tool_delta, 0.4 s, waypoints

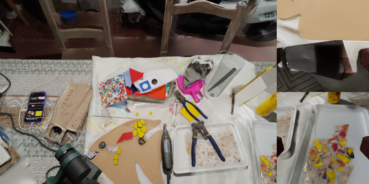R 529 722 89, 2 61 79, 100 0 -3, 86. L -219 827 118, 0 100 1, 81 0 -58, 86. Camera 848, -1 87 50, 100 2 0

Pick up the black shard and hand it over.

R501497501500500500500 L499501510499499500500
